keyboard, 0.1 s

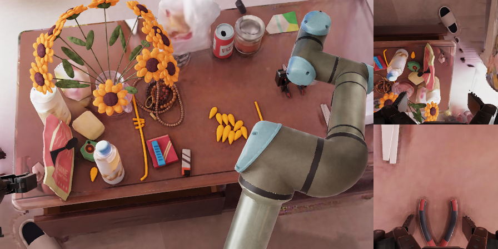R 346 1282 803, 0 100 -1, -97 0 -26, 71. L -364 876 327, -7 87 48, -99 -2 -11, 88. Camera 1297, 0 89 46, 100 0 0

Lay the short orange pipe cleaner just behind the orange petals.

R> a1 r6 x1
